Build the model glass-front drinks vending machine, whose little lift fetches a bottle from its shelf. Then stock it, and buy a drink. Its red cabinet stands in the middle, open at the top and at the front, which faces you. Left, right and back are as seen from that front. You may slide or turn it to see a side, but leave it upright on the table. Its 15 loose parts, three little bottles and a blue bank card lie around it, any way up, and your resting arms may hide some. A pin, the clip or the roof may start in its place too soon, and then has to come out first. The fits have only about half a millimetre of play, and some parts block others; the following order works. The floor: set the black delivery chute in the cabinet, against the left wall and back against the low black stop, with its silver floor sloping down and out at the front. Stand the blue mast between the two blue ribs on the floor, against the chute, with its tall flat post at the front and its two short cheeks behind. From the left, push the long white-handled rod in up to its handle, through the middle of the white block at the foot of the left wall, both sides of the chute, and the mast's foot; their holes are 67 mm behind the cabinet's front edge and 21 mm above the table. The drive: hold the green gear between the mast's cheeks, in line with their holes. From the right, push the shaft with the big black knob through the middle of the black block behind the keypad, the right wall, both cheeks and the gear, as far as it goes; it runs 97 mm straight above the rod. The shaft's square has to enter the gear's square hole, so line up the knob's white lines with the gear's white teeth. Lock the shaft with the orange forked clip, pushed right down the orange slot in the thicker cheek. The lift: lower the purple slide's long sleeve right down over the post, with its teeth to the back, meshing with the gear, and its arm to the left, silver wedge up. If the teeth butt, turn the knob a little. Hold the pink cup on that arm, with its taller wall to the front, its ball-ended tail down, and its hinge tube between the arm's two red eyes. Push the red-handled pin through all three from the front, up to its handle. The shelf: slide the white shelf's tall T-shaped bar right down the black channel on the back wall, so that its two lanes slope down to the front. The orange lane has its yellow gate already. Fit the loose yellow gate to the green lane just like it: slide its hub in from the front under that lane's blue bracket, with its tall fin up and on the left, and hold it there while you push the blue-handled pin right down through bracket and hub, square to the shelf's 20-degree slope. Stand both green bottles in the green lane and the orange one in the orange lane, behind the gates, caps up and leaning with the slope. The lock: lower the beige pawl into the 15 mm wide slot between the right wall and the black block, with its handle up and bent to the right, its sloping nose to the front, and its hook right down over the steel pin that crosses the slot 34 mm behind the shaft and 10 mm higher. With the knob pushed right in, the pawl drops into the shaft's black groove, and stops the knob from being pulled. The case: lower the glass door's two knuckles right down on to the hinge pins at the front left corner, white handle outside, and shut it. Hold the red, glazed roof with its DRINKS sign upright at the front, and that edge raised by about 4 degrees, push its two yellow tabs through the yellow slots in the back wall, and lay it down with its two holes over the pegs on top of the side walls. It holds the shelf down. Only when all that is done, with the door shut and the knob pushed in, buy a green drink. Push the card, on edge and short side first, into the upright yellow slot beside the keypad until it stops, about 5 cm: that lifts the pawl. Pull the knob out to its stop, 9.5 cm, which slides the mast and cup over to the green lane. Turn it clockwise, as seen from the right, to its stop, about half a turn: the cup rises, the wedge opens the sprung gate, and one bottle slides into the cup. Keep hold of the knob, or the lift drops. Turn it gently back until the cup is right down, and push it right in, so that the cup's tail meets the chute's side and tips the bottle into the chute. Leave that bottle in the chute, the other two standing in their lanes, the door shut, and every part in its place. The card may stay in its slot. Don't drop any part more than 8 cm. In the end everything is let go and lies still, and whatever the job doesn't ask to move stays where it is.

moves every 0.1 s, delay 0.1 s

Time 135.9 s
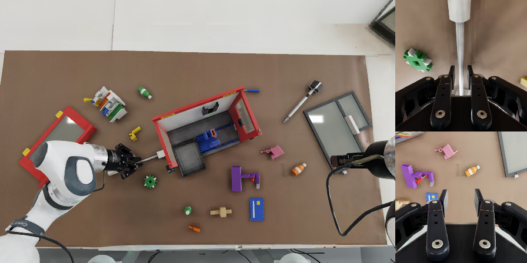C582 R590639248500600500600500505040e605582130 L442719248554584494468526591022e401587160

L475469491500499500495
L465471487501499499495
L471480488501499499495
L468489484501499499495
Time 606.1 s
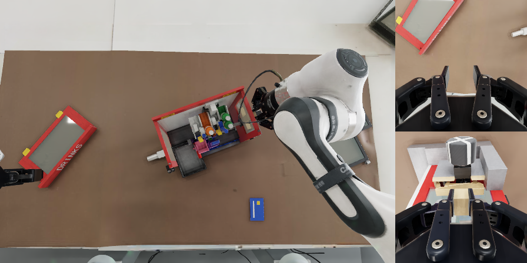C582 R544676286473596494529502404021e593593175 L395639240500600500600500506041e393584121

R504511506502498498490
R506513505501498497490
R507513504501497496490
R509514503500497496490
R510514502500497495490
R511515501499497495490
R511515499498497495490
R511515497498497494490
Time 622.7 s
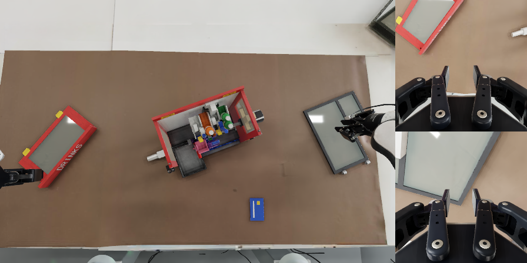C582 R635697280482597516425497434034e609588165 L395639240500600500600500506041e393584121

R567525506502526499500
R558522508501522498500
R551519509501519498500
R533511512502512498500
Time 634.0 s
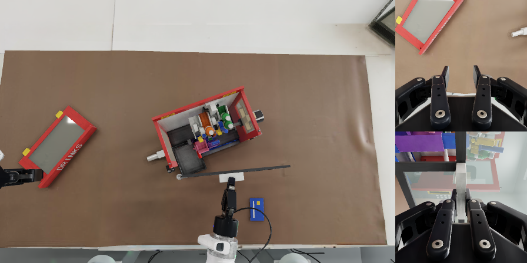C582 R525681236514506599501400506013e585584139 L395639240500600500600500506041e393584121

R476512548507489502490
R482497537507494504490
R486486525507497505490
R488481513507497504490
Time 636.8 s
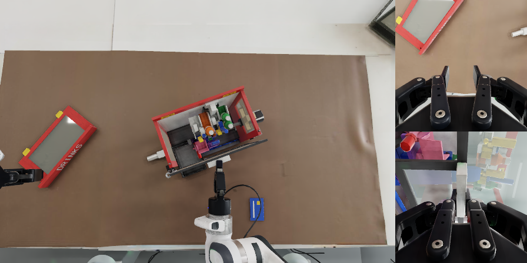C582 R518686248503498600501400498013e577588154 L395639240500600500600500506041e393584121

R503509496497507497490
R502510498497506497490
R502511499497506498490
R502510499497505498490
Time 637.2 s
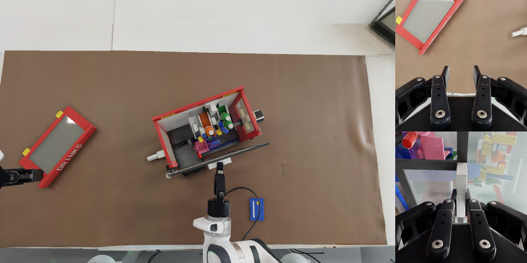C582 R518686247505498600500400498013e576588154 L395639240500600500600500506041e393584121

R502509499498505498490
R501508499498504498490
R502507499498504498490
R501507499497504498490
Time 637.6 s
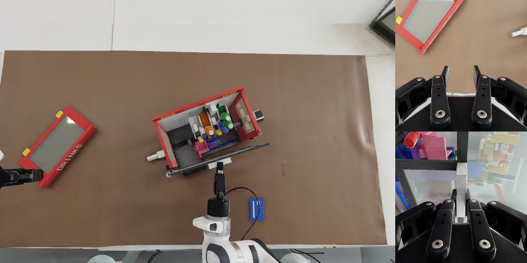C582 R518687247506498600500400498013e576589155 L395639240500600500600500506041e393584121

R501506499498504498490
R501506499498504498490
R502506499498504498490
R502507499497504498490
R501507499497504498490
R501505499497504498490
R502504498497504498490
R502505498497504498490
R502506498497504498490
R502507498497504498490
R502508498497504498490
R501508498497504498490
R501508498497504498490
R501508498497504498490
R502507498497504498490
R502507499498504498490
R500506499498503498490
R501505500498502498490
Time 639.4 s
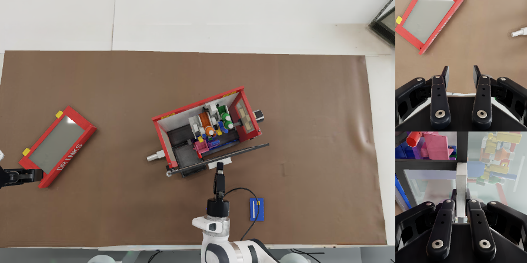C582 R519688247507499600500400499013e575589155 L395639240500600500600500506041e393584121

R501504499498502498490
R501504499499502498490
R501504499499502498490
R501503499499502498490
R501501499499502499490
R501502499499502499490
R501504499499502499490
R501504499499502499490
R501504499499502499490
R501504499499502499490
R501503499
R501503500
R500502500
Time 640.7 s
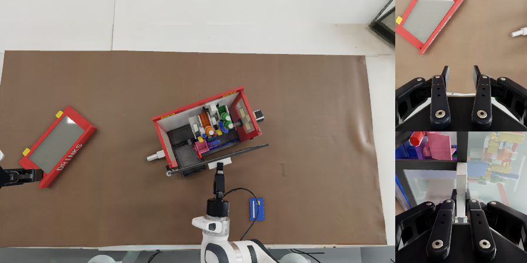C582 R519689247508500600499400500013e575589156 L395639240500600500600500506041e393584121

hold
hold
hold
hold
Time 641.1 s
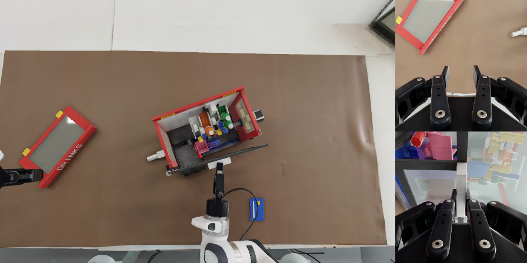C582 R519689247508500600499400500013e575589156 L395639240500600500600500506041e393584121

hold
R501502501
R501503501
R501504501
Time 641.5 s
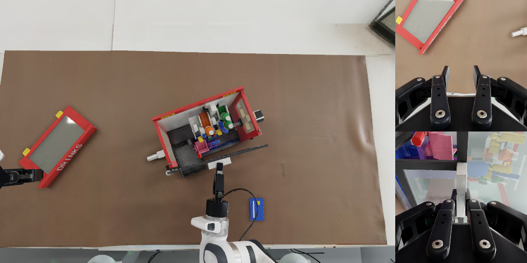C582 R519689247509500600499400500013e575590157 L395639240500600500600500506041e393584121

R501504501
R500503501
R500502501
hold
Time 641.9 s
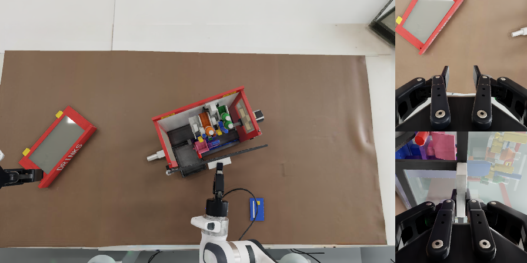C582 R519690247509500600498400500013e574590157 L395639240500600500600500506041e393584121

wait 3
R501502500
R501504500
R501504500
R500504500
R500503500
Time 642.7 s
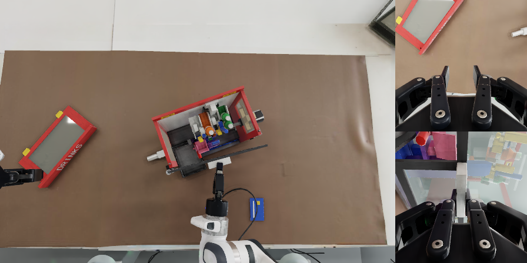C582 R519690247509500600498400500013e574590158 L395639240500600500600500506041e393584121

R500502501
hold
hold
hold
hold
R500501501
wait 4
R500503500
R500505500
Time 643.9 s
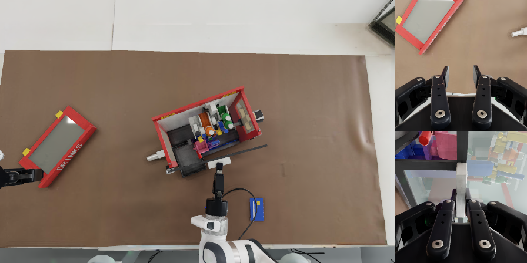C582 R519691247510500600498400501013e573591158 L395639240500600500600500506041e393584121

R500507500
R501509500
R501511500
R501512500
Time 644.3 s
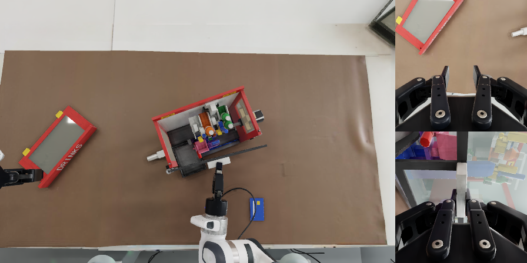C582 R518692247509500600499400500013e573591159 L395639240500600500600500506041e393584121

R502513500
R501511500
R501510501
R501509501
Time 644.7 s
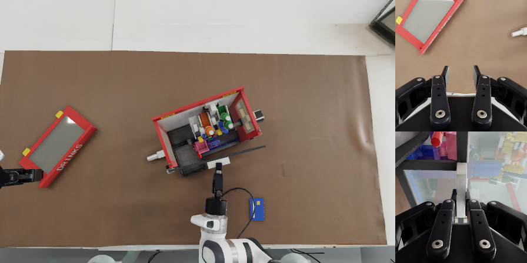C582 R518695247509500600499400501013e571593162 L395639240500600500600500506041e393584121

R501509501
R501509501
R501510501
R501512501
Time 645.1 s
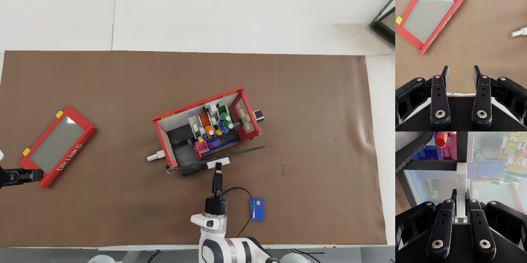C582 R518697247509500600499400500013e570594163 L395639240500600500600500506041e393584121

R501515500
R501517500
R501517500
R500500500500500500490
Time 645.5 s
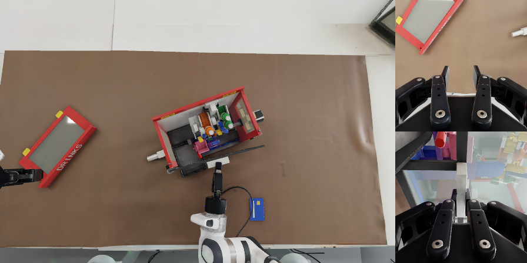C582 R518697247510498600500400498013e570594164 L395639240500600500600500506041e393584121

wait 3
R500500502500498500490
R499500505500497500490
R499500507500495500490
R498500508500494500490
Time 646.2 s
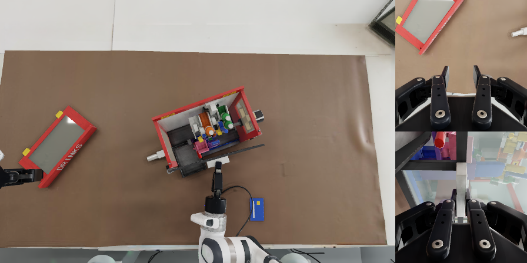C582 R518697248509497600500400497013e570595165 L395639240500600500600500506041e393584121

R498500508499492500490
R498500508499492499490
R498500507499491499490
R498500505498492499490
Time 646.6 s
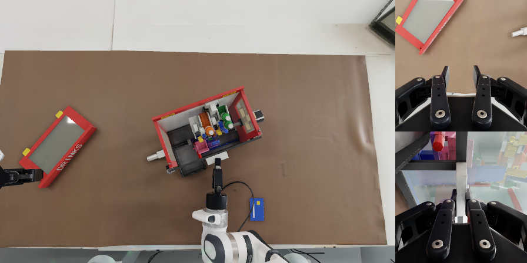C582 R518697251505496600500400496013e570595165 L395639240500600500600500506041e393584121

R500500500500500500490
R500500500500500500490
hold
hold
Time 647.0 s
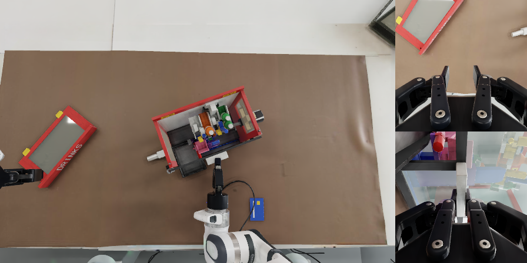C582 R518697251502496600500400496013e570595165 L395639240500600500600500506041e393584121

R500500500500500500524
R500500500500500500524
R500500500500500500524
R500501500500500500514
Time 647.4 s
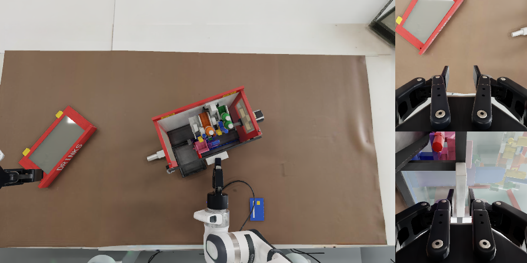C582 R518696251502495600501400495029e570595165 L395639240500600500600500506041e393584121

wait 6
R500502499
R500502499
hold
hold
R500501491
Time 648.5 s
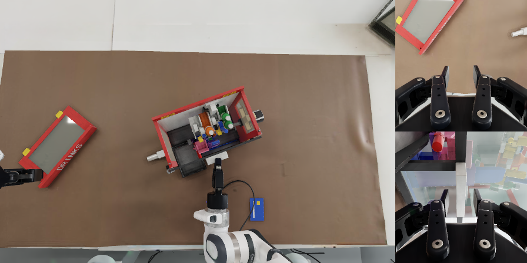C582 R518696251503495600500400495037e570595165 L395639240500600500600500506041e393584121

R500501483
R500500478
R502499475
R503498477
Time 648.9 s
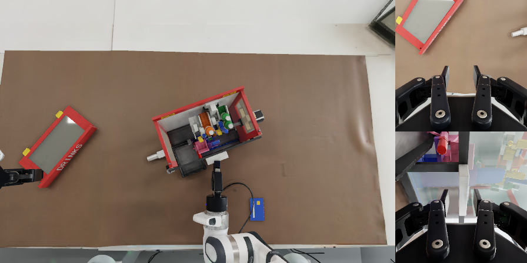C582 R516697248502496600501400496037e569595164 L395639240500600500600500506041e393584121

R504497483
R505496486
R506496487
R506496486
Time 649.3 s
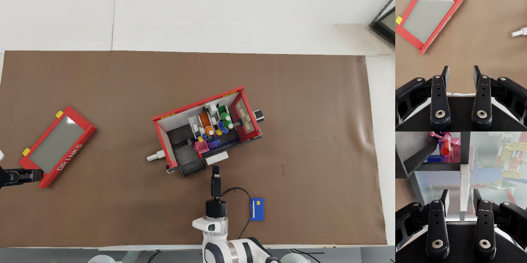C582 R516698244501496600500400496037e568595163 L395639240500600500600500506041e393584121

R505496485
R505495485
R505495487
R506495490
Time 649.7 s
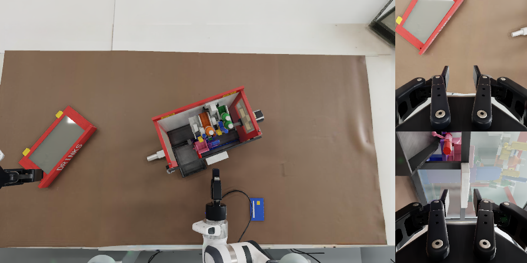C582 R516698241502496600500400496037e568595163 L395639240500600500600500506041e393584121

R506494492
R506494494
R506494494
R506494494
R506494494
R506494494
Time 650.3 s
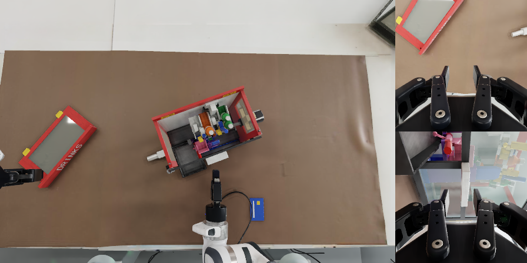C582 R516698240502496600500400496037e568595162 L395639240500600500600500506041e393584121

R505494495
R503494497
R503495500
R502496501
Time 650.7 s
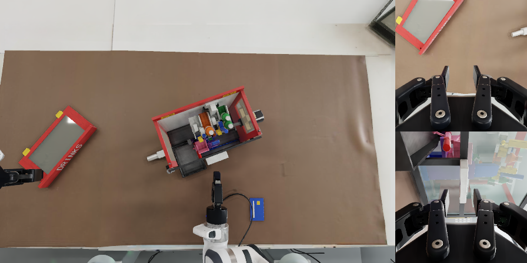C582 R517698239502495600500400495037e568594162 L395639240500600500600500506041e393584121

R502498502
R501499502
R501499502
R501499502
R512491503494505505500 L496512502502504499500
R522484505489509510500 L491524505503507499500
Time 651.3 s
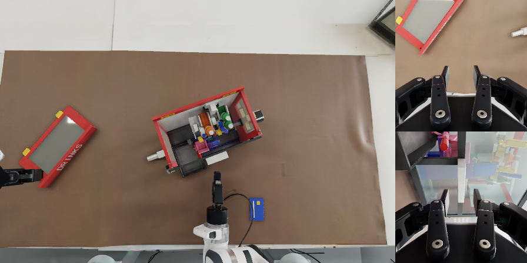C582 R518697239504496600501400496037e570592159 L395639240500600500600500505041e392584121

R535472507482514516500 L484542508505513498500
R543459509478517521500 L479556508506517497500
R553448509475520525500 L475567508508521497495
R559440508474522527500 L474574507509523497495
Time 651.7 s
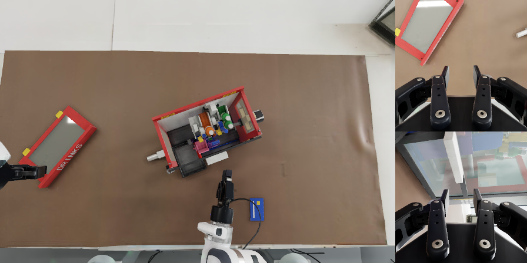C582 R528693241520516597518402512037e579587149 L390650243502600504600498494040e391584121

R562438507473523529500 L474576506510524497493
R562439507472523530500 L475577506510525496500
R560442508472522531500 L476576507510525496500
R558446510472522531500 L476576510510525496500
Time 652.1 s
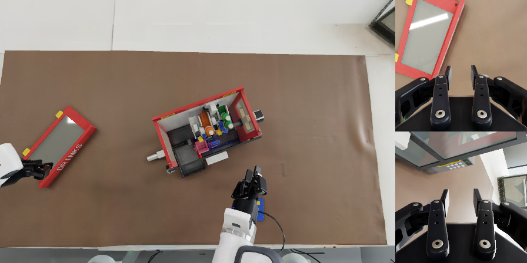C582 R548676242537551577552419529037e599582124 L380673246507599512595497470033e388585121

R555447513473522531500 L479572513509524496500
R552447515472522531500 L481569515508522496500
R554447516472523530500 L483560516507518497500
R554447517471523529500 L484552516506515498500
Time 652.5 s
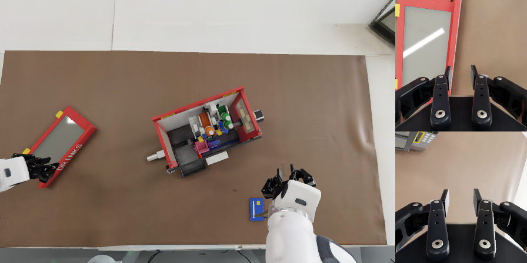C582 R570659242529585543586457528037e611585114 L373696248516597519583497445033e384584128

R551449518472522527500 L489534513503509499500
R549452520473521525500 L494520510502505500500
R542460523477518520500 L497508508
R537467526479516516500 L499501508
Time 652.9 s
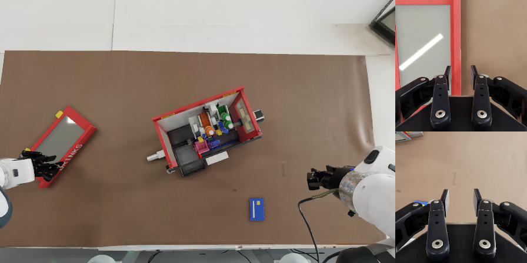C582 R583646241510598516598488515037e614584118 L370704249518597519579498438033e384584136

R525480525486510509500 L498500508
R515489523492505504500 L498500507
R508496519496501500500 L498500507
R506499514 L498500507
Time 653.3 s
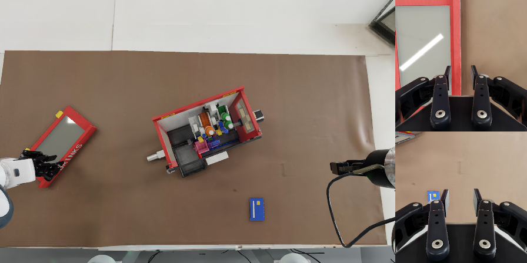C582 R590640244499600501600501505037e612583126 L370704250517597519578498438033e384584136

R507498511 L498500507
R507497511 L498500507
R507497511 L498500506
R507497511 L498501505
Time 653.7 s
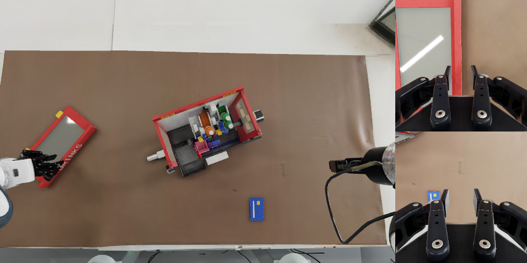C582 R589640245499600500600501504037e611582128 L370704250518596521578499438033e384584136

R507498511 L498501504
R507498511 L498502503
R507498510 L498502503
R507499509 L499502503
